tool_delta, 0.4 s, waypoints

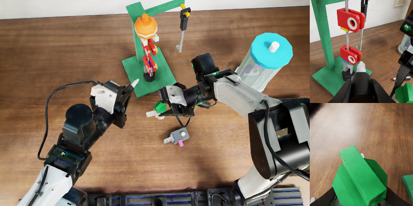R 10 766 276, -84 52 -17, -24 -7 97, 33. L -88 654 288, 52 26 81, 85 -9 -52, 22. Camera 890, -1 93 36, 100 1 0

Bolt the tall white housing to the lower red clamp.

R515481480477483511467 L474494511489498462478
